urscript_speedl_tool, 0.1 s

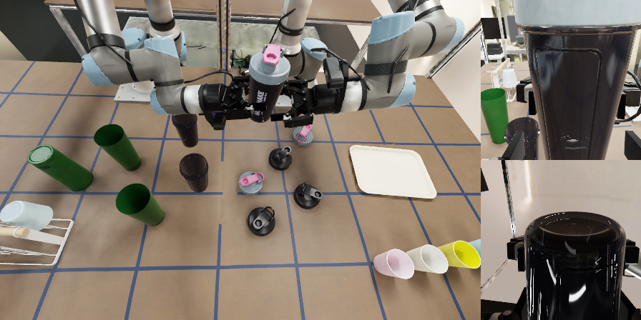R 90 360 401, 96 -26 -14, 15 0 99, 73. L 101 389 398, -96 26 5, 6 0 100, 88. Camera 709, 5 86 50, 100 -6 0

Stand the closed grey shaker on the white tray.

speedl(in_tool([0.000, 0.000, 0.000, 0.00, 0.00, 0.00]), a=5) # right
rq_move(160) # right
speedl(in_tool([0.000, 0.000, 0.000, 0.00, 0.00, 0.00]), a=5) # left
rq_move(1) # left
